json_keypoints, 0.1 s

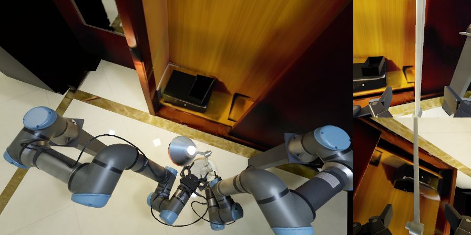R -135 -181 294, 91 12 -40, -23 94 -26, 87. L -131 -111 493, 80 -54 -27, -53 -84 11, 88. Camera -262 27 1545, 37 1 -93, 7 -100 1
{"right": {"points": [-244.4, -195.2, 341.6, -122.7, -231.7, 307.7, -147.7, -131.0, 280.0]}, "left": {"points": [-226.5, -46.4, 525.7, -159.0, -156.1, 499.3, -102.1, -65.6, 487.7]}}

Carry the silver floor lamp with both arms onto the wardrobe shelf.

{"right": {"points": [-244.4, -195.4, 341.7, -123.2, -230.1, 307.3, -147.1, -133.0, 280.6]}, "left": {"points": [-226.4, -46.3, 525.6, -157.9, -154.3, 498.8, -103.1, -67.3, 487.8]}}
